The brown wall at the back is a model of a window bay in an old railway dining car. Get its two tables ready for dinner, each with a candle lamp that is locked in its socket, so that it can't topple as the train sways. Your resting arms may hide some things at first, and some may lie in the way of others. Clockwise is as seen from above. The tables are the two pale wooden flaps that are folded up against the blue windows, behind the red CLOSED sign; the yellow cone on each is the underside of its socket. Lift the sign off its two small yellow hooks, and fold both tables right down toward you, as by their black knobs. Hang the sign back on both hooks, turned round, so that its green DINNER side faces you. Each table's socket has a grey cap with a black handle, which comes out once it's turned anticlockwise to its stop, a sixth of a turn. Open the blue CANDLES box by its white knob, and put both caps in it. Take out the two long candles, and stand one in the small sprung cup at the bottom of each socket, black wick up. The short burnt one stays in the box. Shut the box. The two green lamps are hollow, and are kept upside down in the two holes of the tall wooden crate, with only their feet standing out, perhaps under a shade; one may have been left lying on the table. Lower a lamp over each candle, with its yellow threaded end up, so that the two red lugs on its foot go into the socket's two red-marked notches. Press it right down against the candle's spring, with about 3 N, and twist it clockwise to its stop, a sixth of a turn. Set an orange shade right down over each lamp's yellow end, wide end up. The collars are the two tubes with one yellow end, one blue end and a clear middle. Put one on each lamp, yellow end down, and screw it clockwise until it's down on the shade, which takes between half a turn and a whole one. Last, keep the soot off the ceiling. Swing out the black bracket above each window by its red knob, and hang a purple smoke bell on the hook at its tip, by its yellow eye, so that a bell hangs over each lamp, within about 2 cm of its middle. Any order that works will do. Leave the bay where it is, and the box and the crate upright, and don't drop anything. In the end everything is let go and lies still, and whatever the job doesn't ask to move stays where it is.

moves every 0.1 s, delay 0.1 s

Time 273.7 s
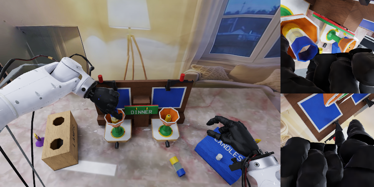C544 R560613322406507534467509406009e574615195 L472627350500600500598500478047e402570286

hold
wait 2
L500500500500492500500
L500499500500484500500
L499500497500477499500
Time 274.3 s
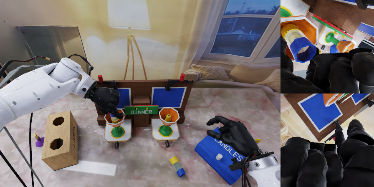C544 R560613322406507534467509406009e574615195 L472627351499600500599501487048e400571284

L499500497500472499500
L499501495500470499500
L501501494500470499500
L501502494500470500500
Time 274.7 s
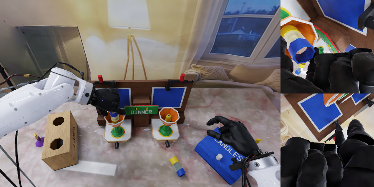C544 R560613322406507534467509406009e574615195 L471627352500600501596500529048e392578274

L501501494500470500500e492508485
L501501495500470499500e496506490
L501501495499470500500
L503502494499470500500
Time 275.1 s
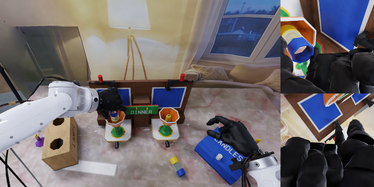C544 R560613322406507534467509406009e574615195 L470627351499600501572500569048e389582268

L505500495500470499500
L506501495500470498500
L506501496500470499500
L506501496499471499500
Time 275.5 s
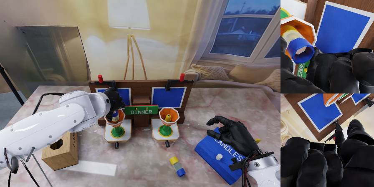C544 R560613322406507534467509406009e574615195 L470627351499600501533500594048e395588270

L506501496499471499500
L505502498500470499500
L506501499500470499500e540514519
L505501499499476499500
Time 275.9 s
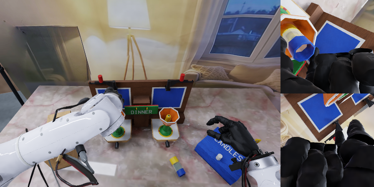C544 R560613322406507534467509406009e574615195 L470626350499600501489499599048e408595276

L505502499499483499500
L502501501500484500500
L502501500500484500500
L504513491495489495460
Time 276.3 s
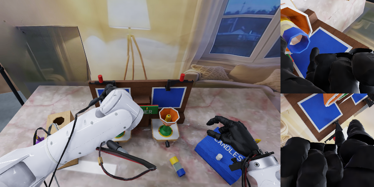C544 R560613322406507534467509406009e574615195 L470623352496600505464494593048e423603277

L503517491494496495460e517512486
L498505499499499499476e497499500
L499504499499500500476
L499504498499500500476
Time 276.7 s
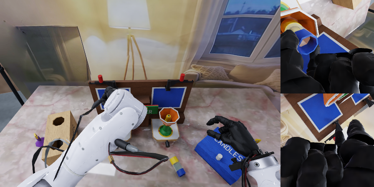C544 R560613322406507534467509406009e574615195 L471626350501600501458499591028e436613269

L499505498499506501490
L499505499499513501490
L498505498499514500490
L497505498499513500490e491507485
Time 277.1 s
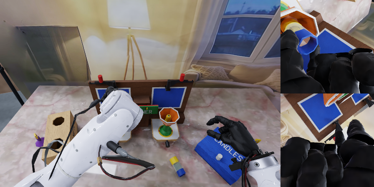C544 R560613322406507534467509406009e574615195 L472626350500600501469499595028e433614267

L497505498499513501490e493507485
L498505497498512500490
L497505498498517500490
L497505499499523500490
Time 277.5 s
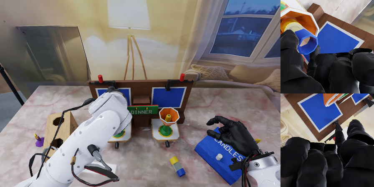C544 R560613322406507534467509406009e574615195 L472626350500600501490499599028e427615263

L495505498499525500490
L495505498499525501490
L495505499499525501490
L495505499499525501490
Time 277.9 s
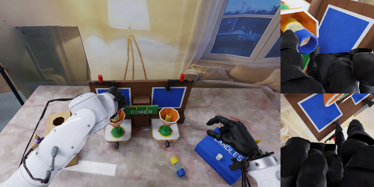C544 R560613322406507534467509406009e574615195 L473626350501600501528499596028e415612260

L494505500499524501490
L494505501499524502490
L494505501499524502490
L494505501499525501490
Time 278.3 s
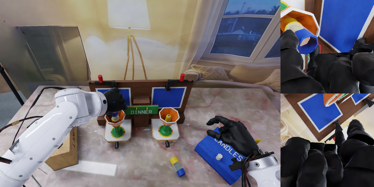C544 R560613322406507534467509406009e574615195 L473626350501600501562498579028e404606260

L494505502499525501490
L494504502500524502490e479469515
L494504502500524502490e481465518
L493505503499525503490
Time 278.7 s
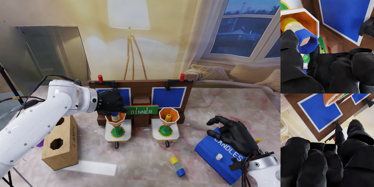C544 R560613322406507534467509406009e574615195 L473626350502600501587498550028e397597265

L495504503499524502490
L495504503499524502490
L495504503500524502490e502465528
L496504504500524502490e507465529
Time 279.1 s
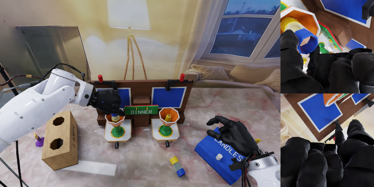C544 R560613322406507534467509406009e574615195 L473626349502600500599498514028e396585274

L495505504500525503490
L496504504500525503490
L496504505500514503490
L496504505501502503490
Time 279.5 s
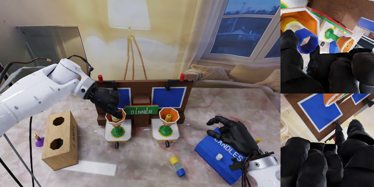C544 R560613322406507534467509406009e574615195 L473626349502600499598498479028e401575284

L496505503
L496505503
L496505502
L496505502
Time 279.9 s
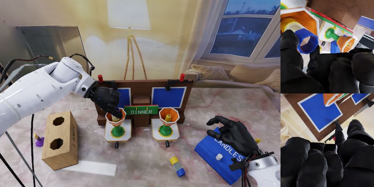C544 R560613322406507534467509406009e574615195 L473626350501600500597499478028e402574285

L496505502
L496505502
L496505502
L497505502
L497505502
L496505502
L496505502
L497505502500499501528
L497505502500499501528
L496505502500499501522
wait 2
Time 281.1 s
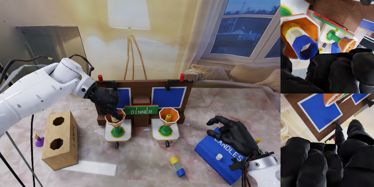C544 R560613322406507534467509406009e574615195 L472627350500600500598500479050e402574285

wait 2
L499496494
L498491489
L497482481
L496476475
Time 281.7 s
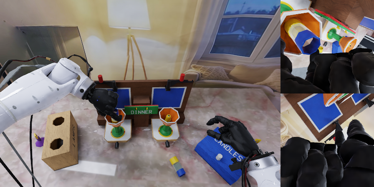C544 R560613322406507534467509406009e574615195 L471626347500600500598500479050e399574283

L511487476501499499500e483494486
L526500480500496499500e493501492
L526506483
L525509486499497499500
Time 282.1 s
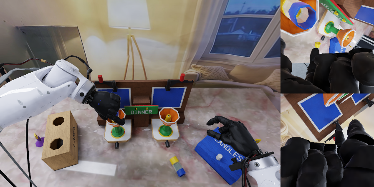C544 R560613322406507534467509406009e574615195 L476622339500600500599500483050e394573278

L530512489500494498500
L531513486500495499500
L530516488499495499500
L530518491499494499500e508510503
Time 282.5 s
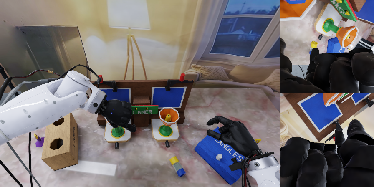C544 R560613322406507534467509406009e574615195 L487628335501600500600499491050e396579277

L530520492499494499500e509509504
L529520491500495500500
L531520489500494499500
L531520488499494499500
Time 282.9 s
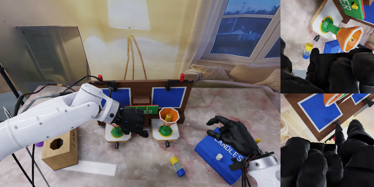C544 R560613322406507534467509406009e574615195 L498636333501600501600499502050e400584278

L531517487499494499505
L533515487499493500505
L533514485499493500500e517515501
L533514486500493499500e518516501
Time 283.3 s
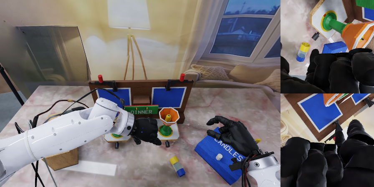C544 R560613322406507534467509406009e574615195 L509643328501600500599499513054e406592278

L532517487500493499500
L532517487499493499500
L531519490499493499500
L529522493500493499500
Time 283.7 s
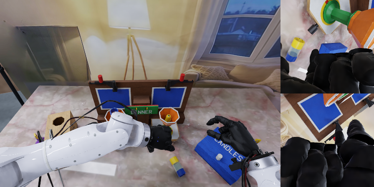C544 R560613322406507534467509406009e574615195 L522649324502600501597498524054e414599277

L526522494500493500500
L516515495499496500500
L513512497499497500500
L511513500500496500500
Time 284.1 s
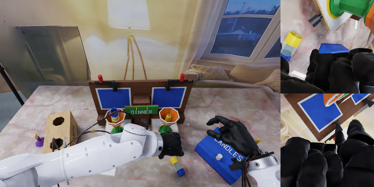C544 R560613322406507534467509406009e574615195 L530657323502600501595498532054e422604276

L512512498500497500500
L509511499499497500500
L508508499
L506507499500498500500
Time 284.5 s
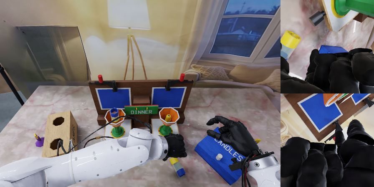C544 R560613322406507534467509406009e574615195 L534661322502600501593498536054e427606275

L506506500
L506506499500499501500
L506506499500498501500
L505505499
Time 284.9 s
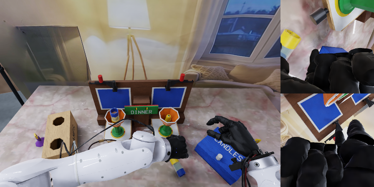C544 R560613322406507534467509406009e574615195 L536663322502600501592498538054e429608275

L503503499
hold
hold
hold
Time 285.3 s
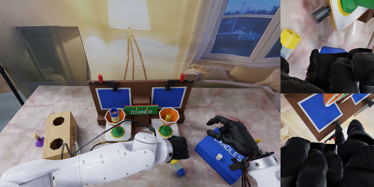C544 R560613322406507534467509406009e574615195 L537664322501600501592498539054e431608275

L501512498499500501500
L502523496499500502500
L501519496
L501516496
L502516498
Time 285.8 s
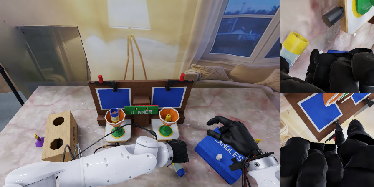C544 R560613322406507534467509406009e574615195 L538671321500600501592500539054e433609274

L501513497
L500509498
L501508499
L500506498499500501460
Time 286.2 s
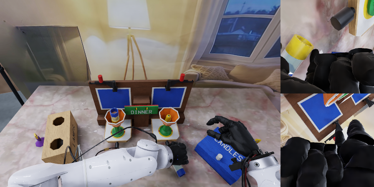C544 R560613322406507534467509406009e574615195 L538675321500600501592500539054e434610273

L500502499499500501460
L501500500500500500469
L501500500500500500473
L500500500500500500473
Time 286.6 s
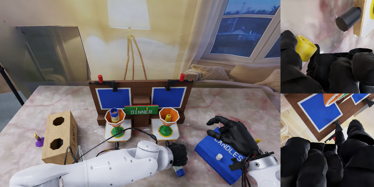C544 R560613322406507534467509406009e574615195 L538677320499600500592501539031e435610273

L500499500500500500473
L500496500
L500494500
L500488501
L500483502
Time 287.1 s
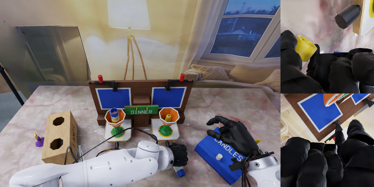C544 R560613322406507534467509406009e574615195 L538675320498600500592501539031e435610273

L501486502
L501494501
hold
hold
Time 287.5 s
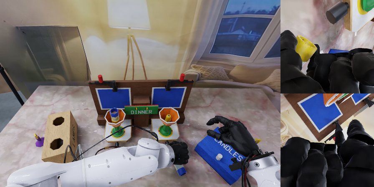C544 R560613322406507534467509406009e574615195 L539672320499600500592501539031e434610274

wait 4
R493497502503498495500
R486493503506497491500
R479488503509495489508
R476488503510494488508
R475487503510494487509 L495495498495498499490
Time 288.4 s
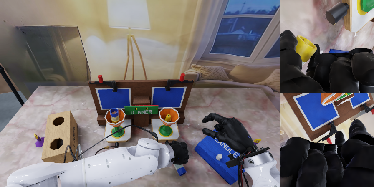C544 R555611323406517530473521406013e574616197 L539672320499600500592501539031e433610273

R474487502511494486506 L490491496491495497490
R474487500512494486507 L486487496488493496490
R474488499512493486506 L484487493485493496490
R474488498512493487508 L483483494485494496490
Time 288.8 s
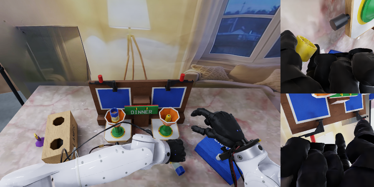C544 R545607323409533526488539409023e575617201 L534668318503599485589505545031e430610272

R475488498512493487506 L483482495484494497490
R475489496512493487508 L482481496483493497490
R476490495512493487506 L482480498484493497490
R476491494512493487507 L482480498484494497490
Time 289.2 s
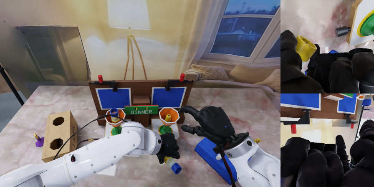C544 R535603323415547525505554416033e576618204 L527661316509592461585513551031e425609271

R477491494513492487505 L483479498483495497490
R477492492513492487508 L482479498483494497490
R478493492512492488506 L481479500484494497490
R479494490512492488508e517494510 L481480499484494497490
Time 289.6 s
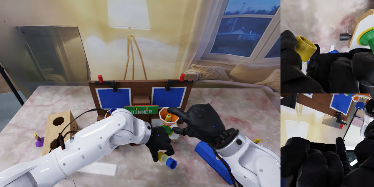C544 R526600320423558526525565428041e579618208 L520652314516578440582524553031e421608271

R480494491513492487506e519493510 L481480499484494498490
R480496489513492487505 L480481498484493498490
R480496489512492488500 L480481498484493498490
R481497489512492488500 L480481498483494498490
